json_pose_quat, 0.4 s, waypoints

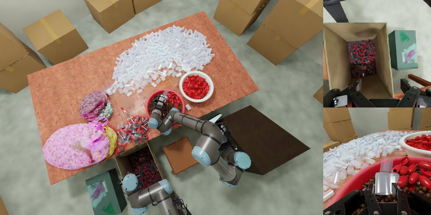R 762 -196 100, 49 -69 -54, -86 -48 -16, 45. L 438 370 217, 8 19 -98, 37 91 21, 88. Camera 419 96 1349, 22 -19 -96, -66 -75 0
{"right": {"position": [0.762, -0.196, 0.100], "rotation": [0.178, 0.736, -0.477, 0.446], "gripper": 0.045}, "left": {"position": [0.438, 0.370, 0.217], "rotation": [0.020, 0.191, 0.976, 0.102], "gripper": 0.088}}

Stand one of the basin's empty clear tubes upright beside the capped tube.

{"right": {"position": [0.763, -0.197, 0.099], "rotation": [0.179, 0.736, -0.476, 0.448], "gripper": 0.042}, "left": {"rotation": [0.019, 0.191, 0.976, 0.103]}}
